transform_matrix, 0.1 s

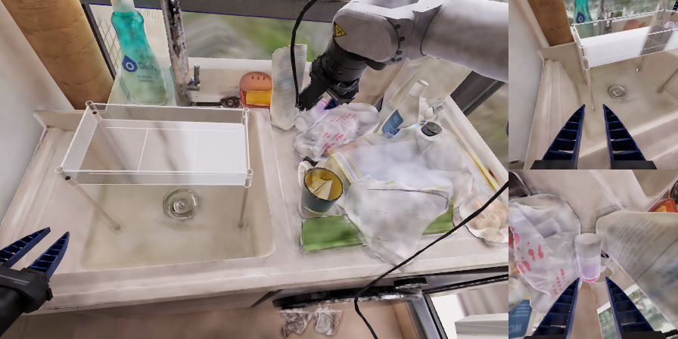R 600 -268 87, 36 -12 -93, 75 63 21, 43. L 269 279 64, 86 -26 -44, -29 -96 -2, 29. Camera 115 7 507, 53 -15 -83, -10 -99 12
right matrix: -0.557 0.748 0.361 0.600 0.769 0.628 -0.116 -0.268 -0.313 0.213 -0.925 0.087; gripper: 0.043
left matrix: 0.411 -0.294 0.863 0.269 -0.147 -0.956 -0.255 0.279 0.900 -0.022 -0.436 0.064; gripper: 0.029

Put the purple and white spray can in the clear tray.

right matrix: -0.569 0.738 0.363 0.599 0.760 0.640 -0.110 -0.264 -0.314 0.213 -0.925 0.076; gripper: 0.059
left matrix: 0.412 -0.294 0.863 0.269 -0.145 -0.956 -0.256 0.279 0.900 -0.020 -0.436 0.064; gripper: 0.030
